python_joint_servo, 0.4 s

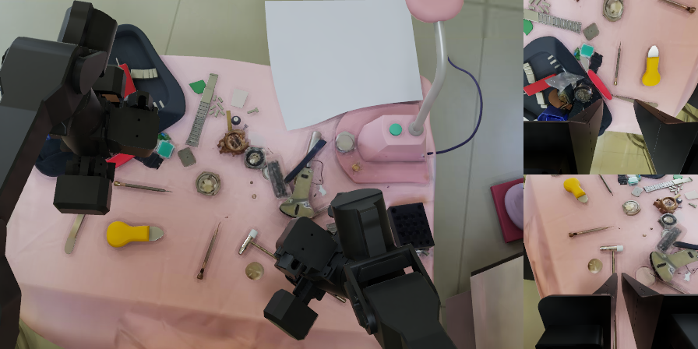R joints 24 79 35 -15 -23 -33, 248 -45 52, 27 56 -79, 89 -45 -1, 5. L joints -3 106 88 -73 0 83, 339 210 111, -2 0 -100, -100 -6 2, 37. Camera 84 -25 917, 30 3 -95, 11 -99 0
right.servo_j([0.417, 1.372, 0.605, -0.263, -0.408, -0.573])
right.gripper.move(0.005)
left.servo_j([-0.058, 1.857, 1.543, -1.282, -0.001, 1.448])
left.gripper.move(0.037)

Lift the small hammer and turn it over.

right.servo_j([0.480, 1.537, 0.535, 0.081, -0.423, -0.470])
right.gripper.move(0.014)
left.gripper.move(0.036)
